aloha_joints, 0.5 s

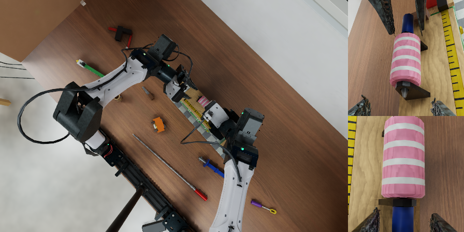R joints 24 112 89 -37 -26 -62, 406 19 149, 22 59 -77, 96 -2 26, 37. L joints 5 104 72 -35 63 100, 393 137 170, 25 -87 -42, -87 -1 -49, 44. Camera 236 56 911, 7 8 -99, 72 -69 -1
[0.087, 1.824, 1.252, -0.615, 1.106, 1.737, 0.48, 0.418, 1.956, 1.553, -0.641, -0.459, -1.086, 0.40]

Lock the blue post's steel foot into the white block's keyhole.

[0.087, 1.824, 1.252, -0.615, 1.106, 1.737, 0.49, 0.323, 1.831, 1.602, -0.804, -0.507, -1.118, 0.40]
